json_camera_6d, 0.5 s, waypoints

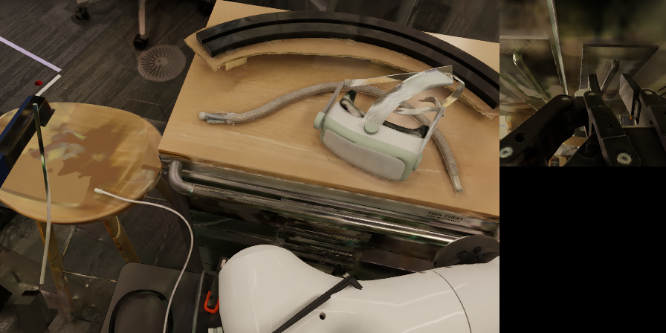R 214 258 1176, -55 -72 42, 0 50 86, 26. Camera 794, 0 -52 -85
{"arm": {"position": [0.214, 0.258, 1.176], "rotation": [0.832, -0.480, 0.277, 0.003, 0.503, 0.864], "gripper": 0.026}}

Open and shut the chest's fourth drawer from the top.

{"arm": {"position": [0.216, 0.252, 1.182], "rotation": [0.836, -0.466, 0.290, -0.004, 0.523, 0.852], "gripper": 0.026}}
